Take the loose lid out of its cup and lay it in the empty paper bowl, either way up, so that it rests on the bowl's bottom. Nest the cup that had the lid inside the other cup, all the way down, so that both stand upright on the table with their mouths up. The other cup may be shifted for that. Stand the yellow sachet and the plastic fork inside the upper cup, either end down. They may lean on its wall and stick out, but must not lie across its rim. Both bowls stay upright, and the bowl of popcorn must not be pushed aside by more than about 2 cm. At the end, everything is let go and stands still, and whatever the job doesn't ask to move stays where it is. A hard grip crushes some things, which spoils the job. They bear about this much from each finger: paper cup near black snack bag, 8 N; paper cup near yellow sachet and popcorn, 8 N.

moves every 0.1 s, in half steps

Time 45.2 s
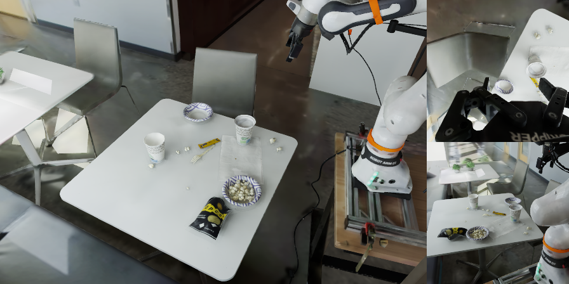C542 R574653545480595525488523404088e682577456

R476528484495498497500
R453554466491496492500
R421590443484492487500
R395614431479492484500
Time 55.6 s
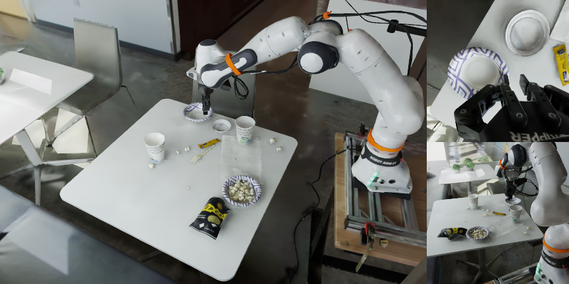C542 R492730552498600502513503401026e588617493

R625476400495534494500
R613486413495528497500
R596496427497522500500
R567500452500514503500
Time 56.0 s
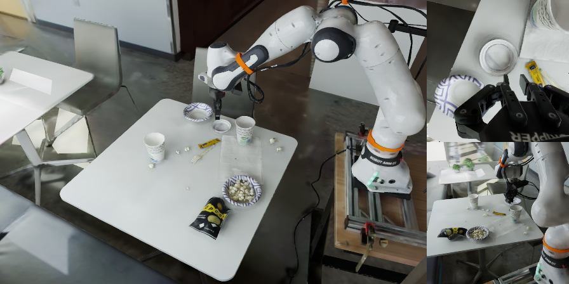C542 R506729541502600499502499400026e593605488

R541500471501510504500
R520498483501506504500
R508496491501506504500
R500496494501506504500
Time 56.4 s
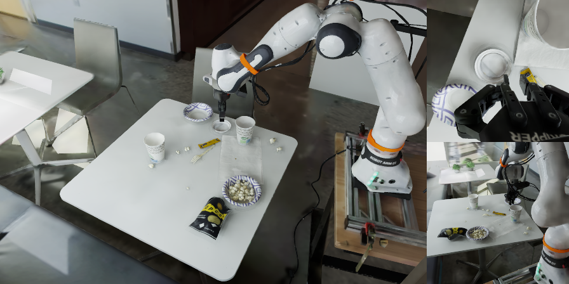C542 R510729539502600499501499400026e595602486

R499496496504504505500
R499496496
R500496494
R500498497
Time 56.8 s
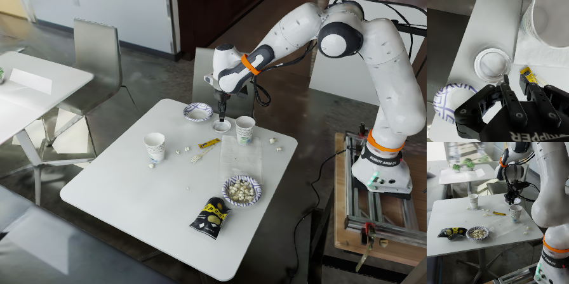C542 R510729539500600500499500400026e596601486

hold
hold
hold
hold
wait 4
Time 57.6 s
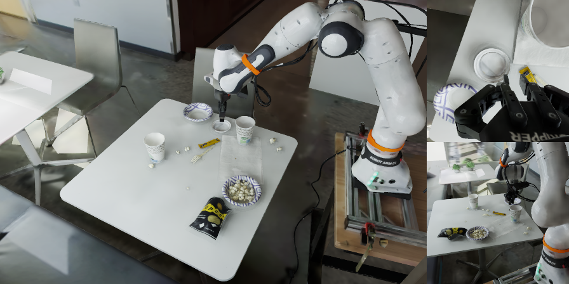C542 R510729538500600500499500400026e596600485

hold
hold
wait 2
R491528505
R484556508
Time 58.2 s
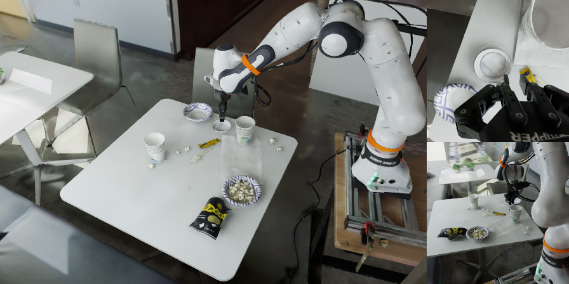C542 R510730539500600501499501400026e596601486

R484578508
R482592507
R483582504
R481566503
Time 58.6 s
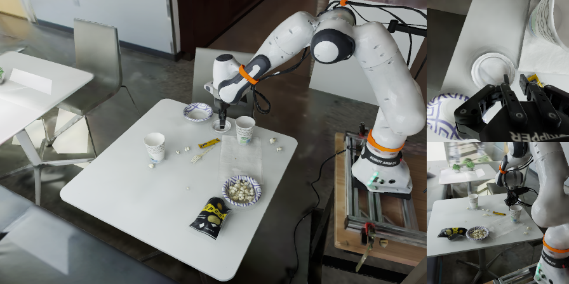C542 R510741539502600502499502400026e592606487

R484546500
R487532497
R492522494495502504500
R497516490495502504500
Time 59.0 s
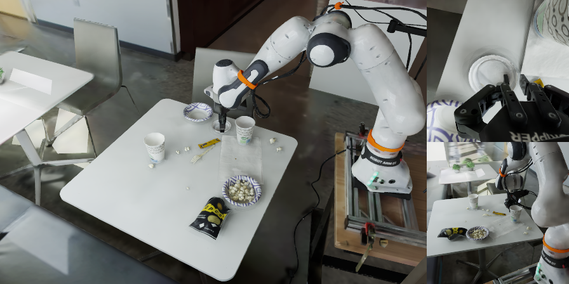C542 R511746540502600502500502400026e590609488

R495512491495502504500
R496508493495502504500
R496508493
R496506493
R495506491
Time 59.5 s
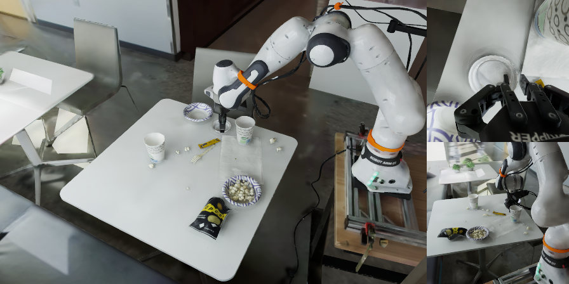C542 R511746540501600502499502400026e590609488

R497506490
R498506491
R498504494
hold
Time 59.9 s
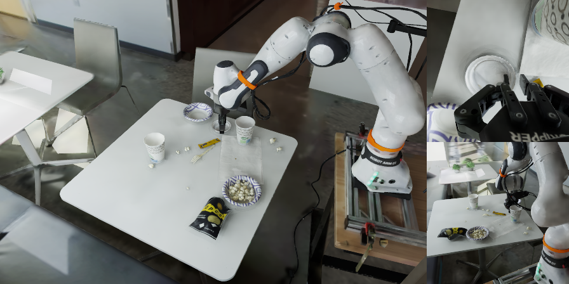C542 R510747538500600500498500400026e590610489

hold
hold
R500500500500498500474
R500500500500498500474
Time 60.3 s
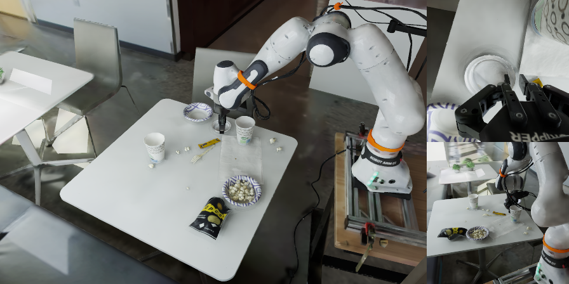C542 R510747538500600500498500400019e590610489

R500500500500498500476
R500500500500500500486
hold
hold
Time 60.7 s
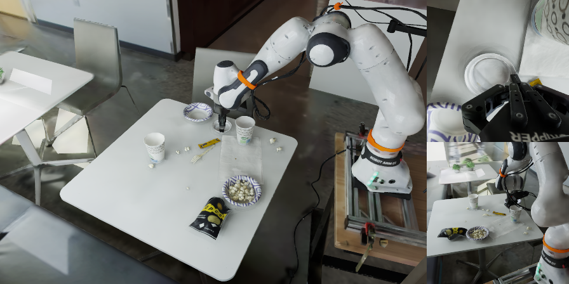C542 R510747538500600500499500400002e590609489

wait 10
R501472502
R501444502
R492420509500498500498
R484402516502494499498
R466414537502488499498
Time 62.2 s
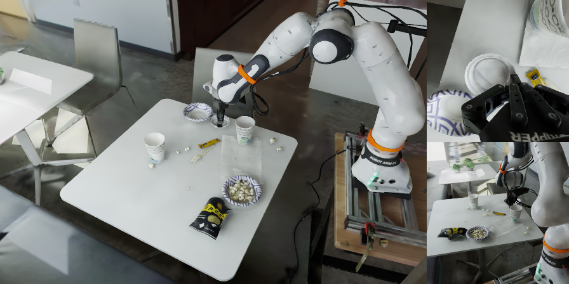C542 R508740539497600501498501400002e592607488

R445430556504480499498
R431452573506474500498
R420468585507472499498
R411484590507472499498
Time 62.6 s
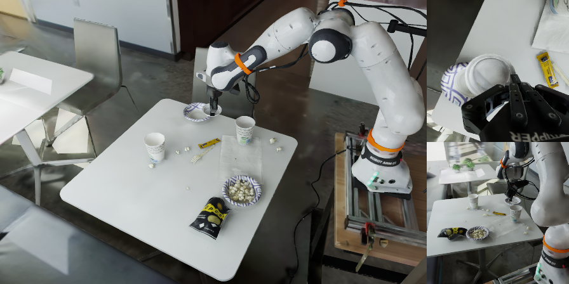C542 R497729549493600502509503400002e592609491

R404492591507472499498
R410508583506476498498
R417520575506480498498
R443522553505486496498
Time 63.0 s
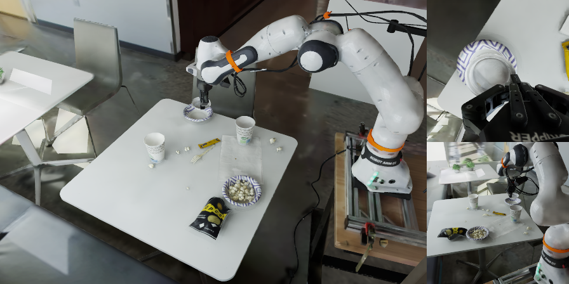C542 R486729559491600504518505402002e588620497

R463518534503490495498
R480510520503492495498
R491500511502494496498
R496496508500494494498
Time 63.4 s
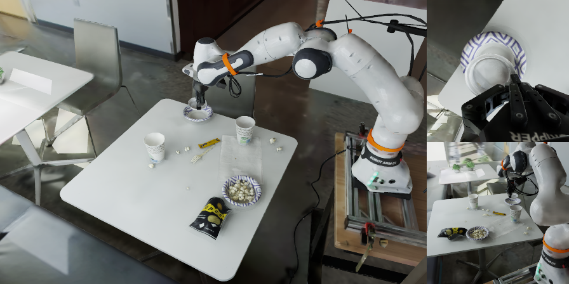C542 R482731562490599504520506402002e586627499

R501494507500496494498
R501496507502496496498
hold
hold
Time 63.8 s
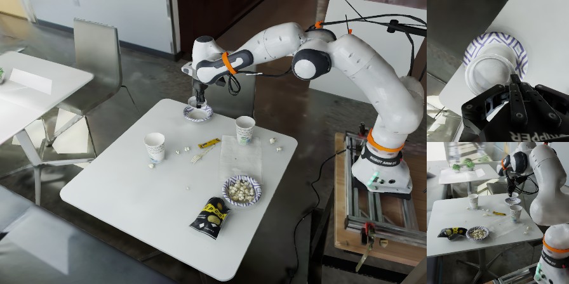C542 R482730563492600505522506403002e585628500

R500504497
hold
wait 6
R494520502
R486540509
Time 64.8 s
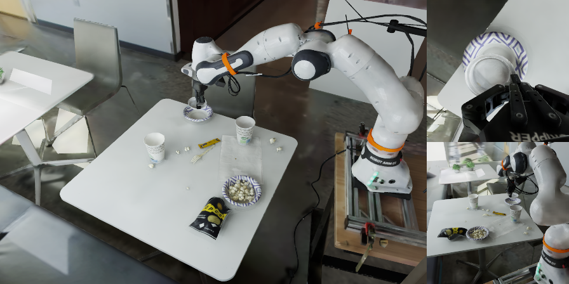C542 R482731563493600505522506403002e585629500

R486554509
R488560507
R494552505
R495538504
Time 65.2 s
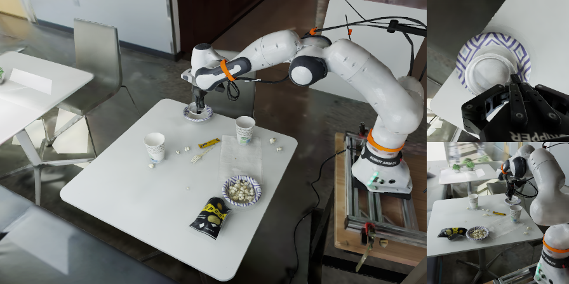C542 R482738562494600504523505403002e584634500

R498524504
R501516502
R500510503501502504514
R500510500501502504513
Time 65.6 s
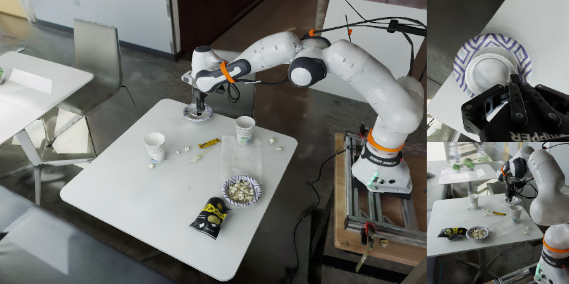C542 R483741562494600504523505403008e584635501

R500508500501502504512
R500506500
R500506500
R500506500
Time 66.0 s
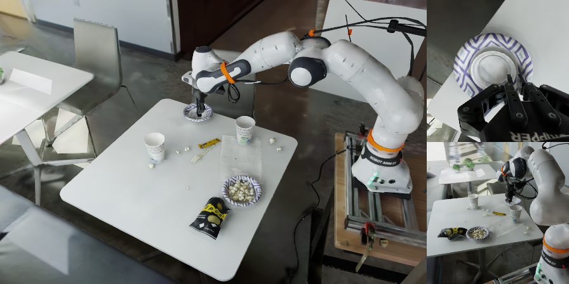C542 R482741563493600505523506403015e584635501

R502504499
hold
hold
R502494499
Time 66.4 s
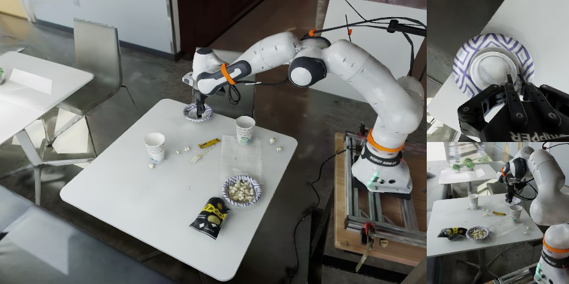C542 R482743563492600505522507403015e584635501

R503494497
R502494499
R500496497
hold
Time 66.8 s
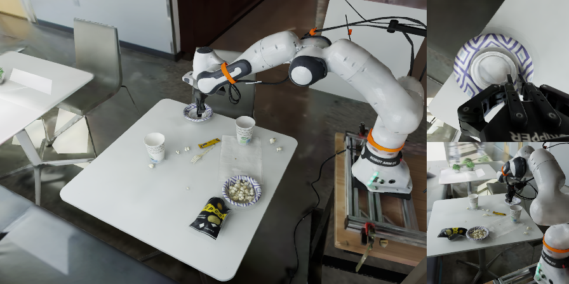C542 R483742563492600505522507403015e584634501

hold
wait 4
R502466499
R504430499500498500500
R535404486494484508540
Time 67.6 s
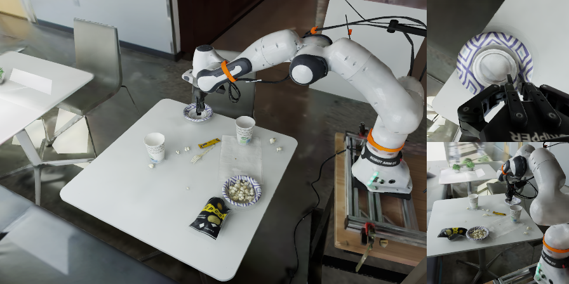C542 R482738563491599505522507403016e585631501

R544416481494482508540
R580410467487466516540
R616424455482450525540
R649434441476436533540
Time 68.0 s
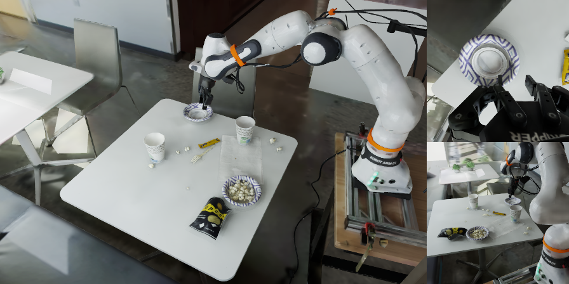C542 R489726559482598496537503407051e594615502

R676446433470428536540
R689454430470426536532
R688462431470426536523
R684468430468424537513
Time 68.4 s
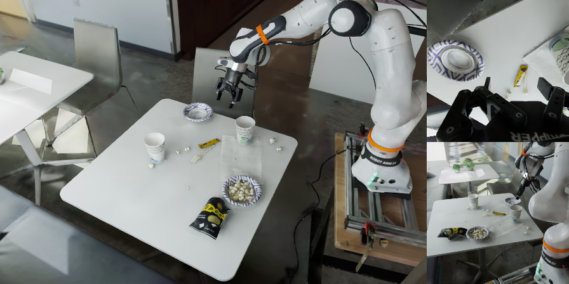C542 R515720551471591470567497425086e614599509

R671484430470430533500
R655496436472438532500
R621514448479454525500
R590524458484468518500
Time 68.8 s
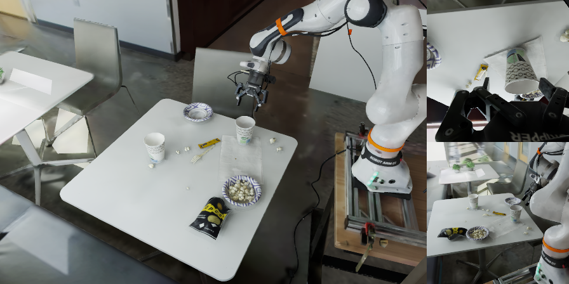C542 R539721542472581449585497448088e627594512

R548516476493480514500
R518504487498488510500
R499492498499494508500
R491488505501496507500
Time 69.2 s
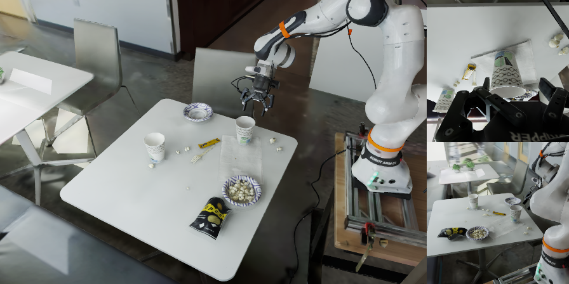C542 R544724538473579446588497453088e629594513

R492488509501498507500
R493488511500498506500
R496490511
R498492510
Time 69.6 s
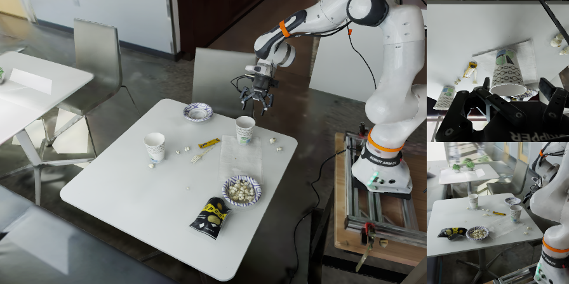C542 R543723539472579446588499453088e629594513

R498496507
R497498505
R498500504
hold
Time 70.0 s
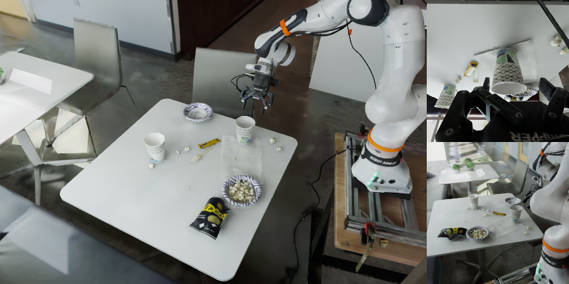C542 R543722539471579445589500453088e629593513

R498504501
R497506500
R497506500
R497506500
R497506500
R497504500
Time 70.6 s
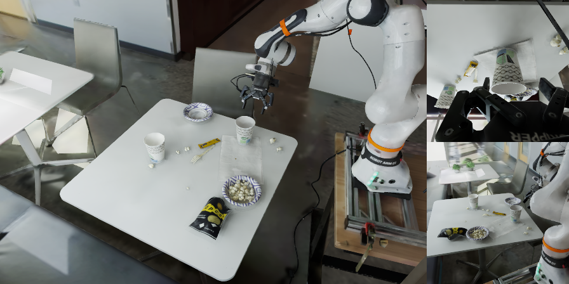C542 R543722539471579445589500453088e629594513

R497504500
hold
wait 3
R495530504
R488560505
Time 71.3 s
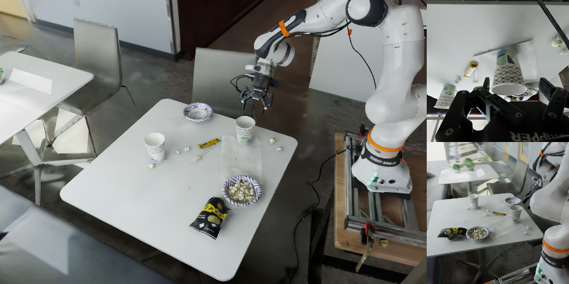C542 R543723539472578445589499454088e628595514

R484582503
R480594501
R481572495
R482548494
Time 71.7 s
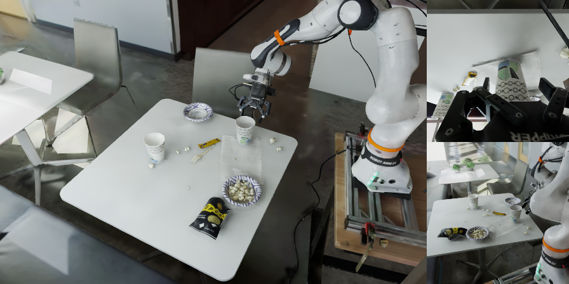C542 R541734538472578444588498453088e625601518

R481522490
R481506487507498502500
R482500481507500502500
R482498476
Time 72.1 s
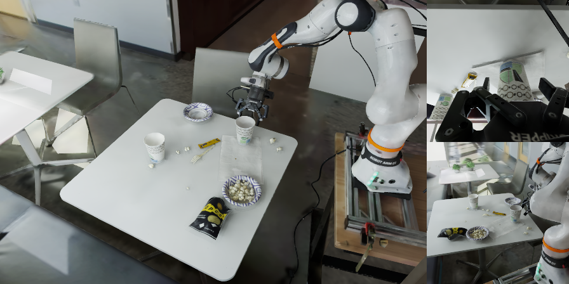C542 R538736536472578444589499454088e623602519

R486498470
R491498468
R496498467
R499498467
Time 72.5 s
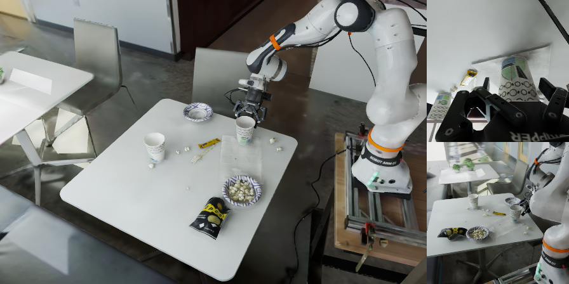C542 R536737532472578444589499455088e622602518

R501496467
R503494469
R507492474
R508490478
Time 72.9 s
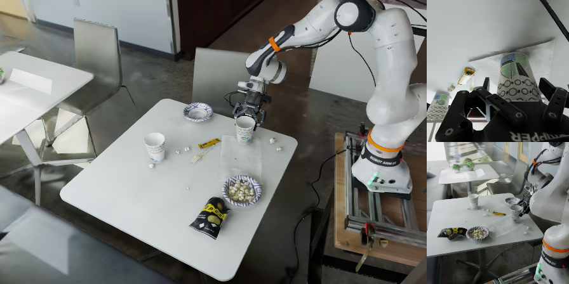C542 R535738529472577443589499454088e622602518

R508490485504502499490
R509488489504502499490
R509490492504502499492
R509490492
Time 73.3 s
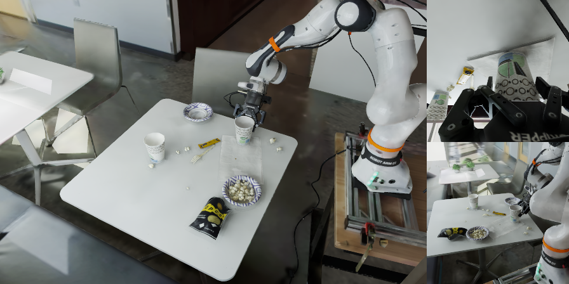C542 R535738528472577443589499454078e622602517

R509490492
R508490494
R506492495
R504494499
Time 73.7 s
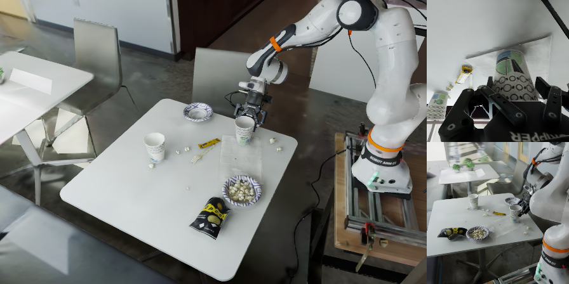C542 R536736527472579445589500454078e622600516

hold
hold
hold
hold
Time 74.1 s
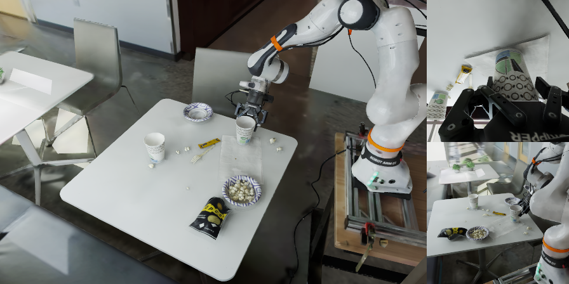C542 R537736527472579446589500454078e623599515

R497502500
R496502498
R496504498
R497504500
R497504500
R497504500
R498504501
R498504501
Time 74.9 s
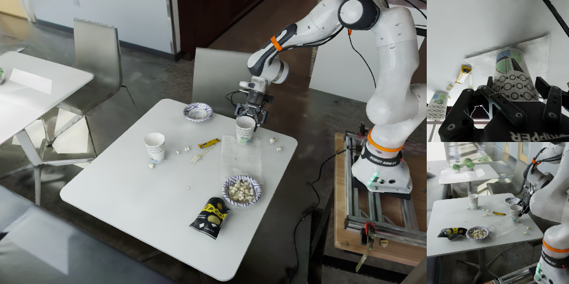C542 R536736527472579445589499454078e623599516

R497502503
R497500503
R497500503
R495500504
R497496500
R496492495
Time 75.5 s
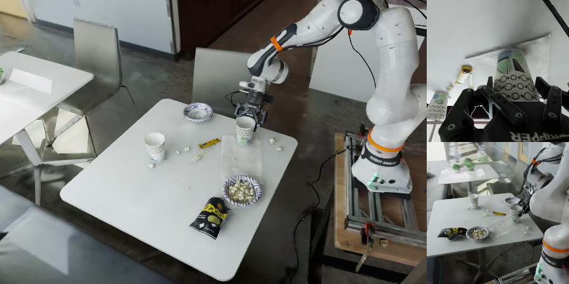C542 R536736527472579445589500454078e623599516

R498488491
R499484490
R501480492
R504476492
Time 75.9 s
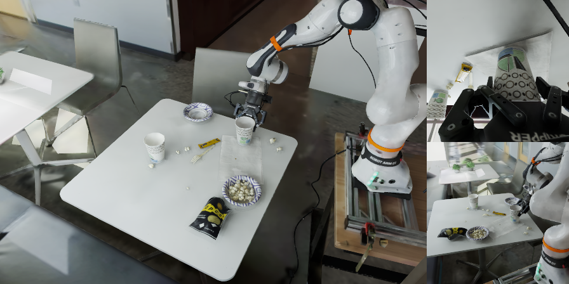C542 R535736526472578445589500454078e623599516

R506468495
R509462495
R512454493
R517448489
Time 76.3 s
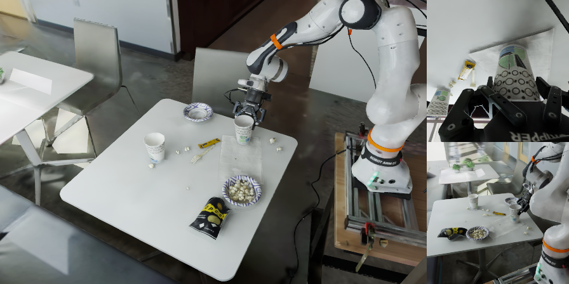C542 R534733527471579446589501453078e623598514

R517422486
R517398483
R492380475499510498500
R469374469499518498500
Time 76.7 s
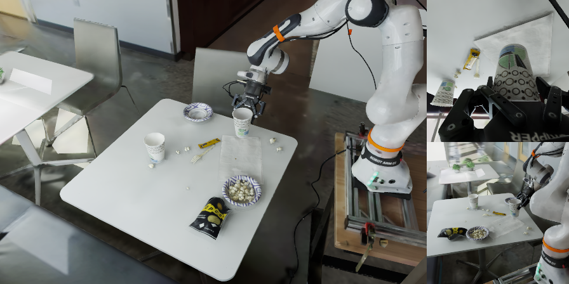C542 R532723527470578446588501452078e625593511

R447382458500526497500
R433394452499530496500
R421410449500534494500
R410426452502536496500
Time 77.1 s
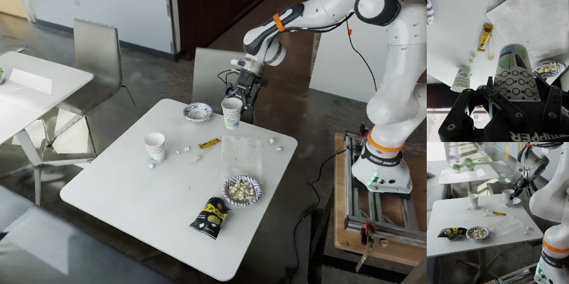C542 R518706521461578451579500438078e626587501

R400440456502538496500
R393448459502540496500
R385456463502542499500
R380462462502544499500
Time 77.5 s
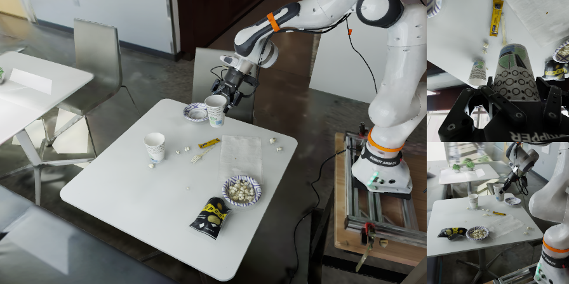C542 R502698515453579460565500424078e622586496

R375468463500544500500
R371474462498542501500
R368478464498542501500
R366482468497542500500
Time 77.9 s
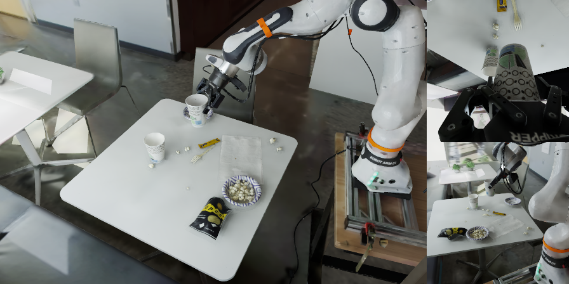C542 R483693508445578471546500411078e615588492

R365486472499542498500
R363488474502542499500
R360496474502540499500
R359504472503538500500
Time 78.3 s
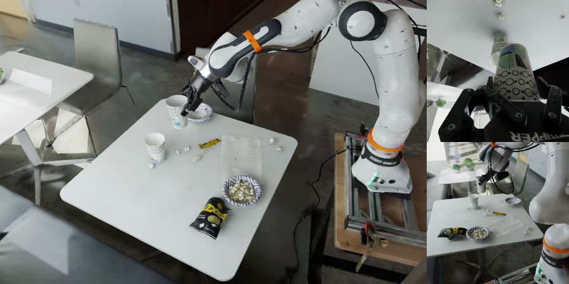C542 R467691503441579481529499404078e605593487

R362526475503532500500
R364546478503526500500
R382558484504520499500
R397560492506514500500
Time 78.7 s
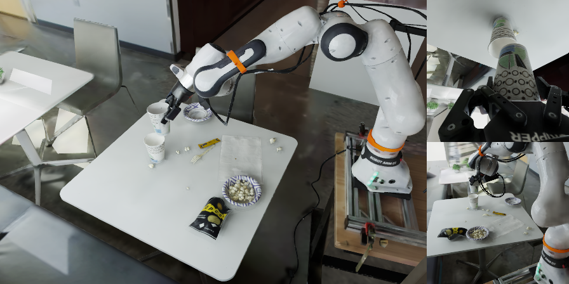C542 R448696496440579490513497401078e592604480

R429540502507508502500
R452520509505504503500
R473504512
R485494513
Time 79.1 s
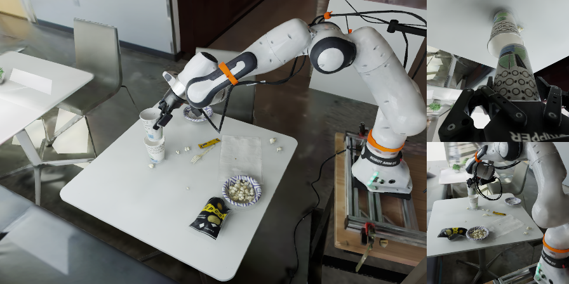C542 R442701496439579492510498401078e586611478

R489492509
R494494505
R495498504
hold
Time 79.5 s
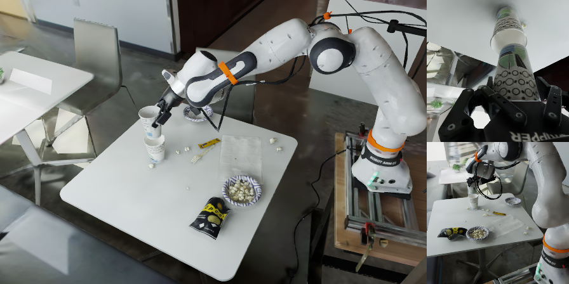C542 R441700497438578493510500401078e586611478

hold
hold
hold
hold
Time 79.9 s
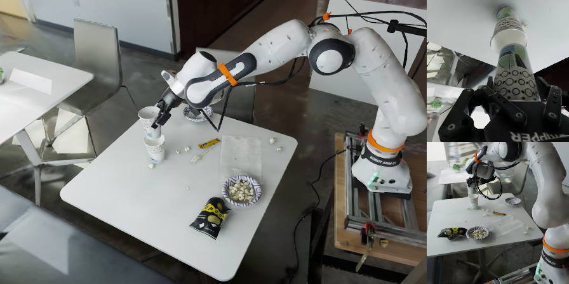C542 R440700497438579494510500401078e585612478

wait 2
R501504504
R499506508
R498508510
R498508510
R494518508
R491526508
